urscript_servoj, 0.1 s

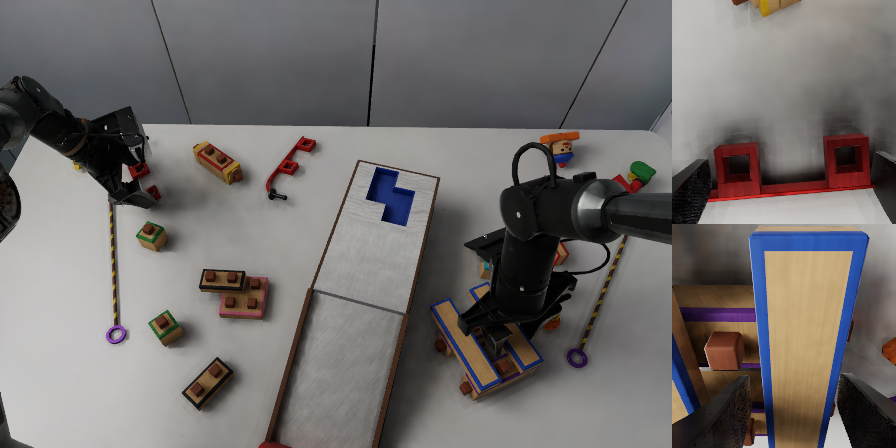R joints 20 106 -54 -1 58 -4, 232 -227 39, -24 -10 -96, 40 -92 -1, 50. L joints 15 145 -116 -29 64 89, 519 353 20, 20 -36 -91, -87 -49 0, 94. Camera -35 5 665, 58 1 -81, 1 -100 0
servoj([0.3460, 1.8575, -0.9459, -0.0137, 1.0087, -0.0611]) # right
rq_move(120) # right
servoj([0.2674, 2.5260, -2.0327, -0.5008, 1.1178, 1.5486]) # left
rq_move(0) # left

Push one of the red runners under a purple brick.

servoj([0.3460, 1.8580, -0.9456, -0.0137, 1.0077, -0.0611]) # right
rq_move(121) # right
servoj([0.2653, 2.5291, -2.0253, -0.5080, 1.1092, 1.5591]) # left
